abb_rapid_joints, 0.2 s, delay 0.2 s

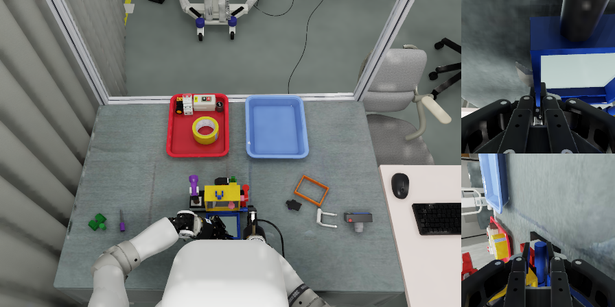R joints -14 -7 44 -80 -37 13 -39, 450 -97 48, 87 3 -50, -50 -1 -87, 24. L joints -41 17 -72 -66 122 39 20, 351 -20 35, -1 -69 -72, 100 1 -3, 7. Camera -14 -23 1292, 49 0 -87, 1 -100 0
T_ROB_R: MoveAbsJ [-13.6,-6.9,44.3,-79.6,-36.9,13.2,-38.5], vmax, fine, tool0;
T_ROB_R: g_MoveTo 24.3;
T_ROB_L: MoveAbsJ [-41.4,17.5,-71.9,-66.2,121.9,39.4,20.2], vmax, fine, tool0;
T_ROB_L: g_MoveTo 7.1;

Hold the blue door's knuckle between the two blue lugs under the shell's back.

T_ROB_R: MoveAbsJ [-10.4,-14.0,44.5,-92.2,-38.4,21.9,-39.1], vmax, fine, tool0;
T_ROB_R: g_MoveTo 24.0;
T_ROB_L: g_MoveTo 0.0;
